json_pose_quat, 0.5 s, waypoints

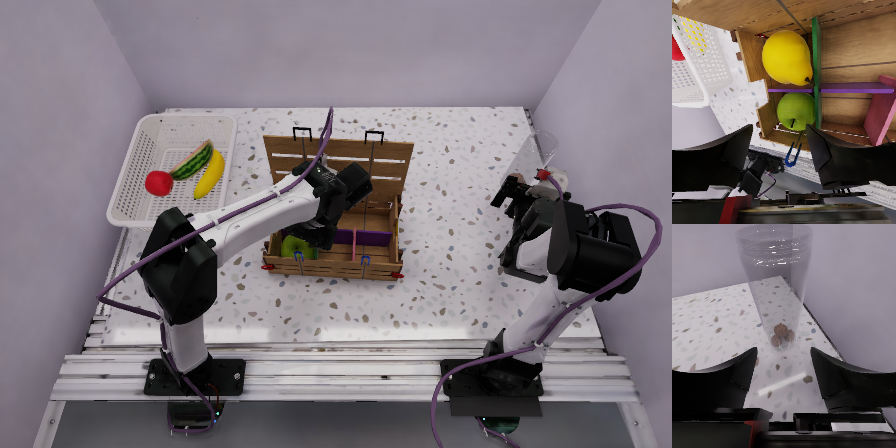R 419 -444 71, 94 -33 -13, -33 -94 -2, 86. L 276 107 121, 42 34 -84, -15 -89 -43, 86. Camera -118 14 850, 50 0 -87, 0 -100 0
{"right": {"position": [0.419, -0.444, 0.071], "rotation": [0.105, 0.740, -0.134, 0.651], "gripper": 0.086}, "left": {"position": [0.276, 0.107, 0.121], "rotation": [0.204, -0.952, 0.122, -0.192], "gripper": 0.086}}

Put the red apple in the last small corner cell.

{"right": {"position": [0.418, -0.444, 0.071], "gripper": 0.087}, "left": {"position": [0.282, 0.116, 0.193], "rotation": [0.209, -0.951, 0.139, -0.178], "gripper": 0.085}}
